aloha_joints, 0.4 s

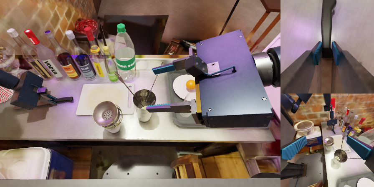R joints 67 78 118 113 -116 -36 67, 314 -29 387, 15 87 -47, 98 -17 0, 91. L joints -38 76 128 -100 -53 -57 -23, 497 459 19, 6 -37 -93, -98 -18 1, 22. Torso joints 557. Base. Head 0 57. Camera 153 3 618, 54 1 -84, -1 -100 -1
[-0.658, 1.332, 2.241, -1.737, -0.920, -0.992, -0.405, 0.24, 1.177, 1.359, 2.059, 1.977, -2.019, -0.623, 1.171, 0.99, 0.557, 0.000, 0.000, 0.000, 0.000, 1.001]

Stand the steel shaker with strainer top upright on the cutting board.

[-0.653, 1.329, 2.238, -1.736, -0.924, -0.988, -0.405, 0.50, 1.177, 1.359, 2.059, 1.977, -2.019, -0.623, 1.171, 1.00, 0.557, 0.000, 0.000, 0.001, -0.001, 0.999]
